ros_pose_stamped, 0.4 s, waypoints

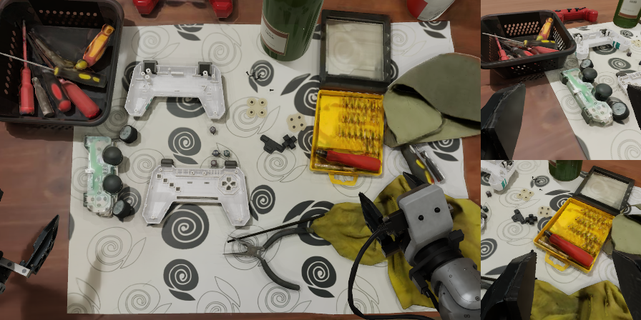R 271 -180 126, 77 37 -52, 46 -89 5, 58. L 225 286 123, 89 -34 -29, -35 -94 4, 80. Camera 163 5 812, 20 1 -98, 4 -100 0
right_pose: {position: {x: 0.2707, y: -0.1802, z: 0.1258}, orientation: {x: -0.844, y: -0.219, z: -0.479, w: 0.097}}
right_gripper: {position: 0.0576}
left_pose: {position: {x: 0.2246, y: 0.2865, z: 0.1225}, orientation: {x: 0.791, y: -0.129, z: 0.585, w: 0.123}}
left_gripper: {position: 0.0798}

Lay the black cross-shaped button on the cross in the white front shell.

right_pose: {position: {x: 0.3425, y: -0.0775, z: 0.0762}, orientation: {x: -0.912, y: -0.264, z: -0.302, w: 0.091}}
right_gripper: {position: 0.0377}
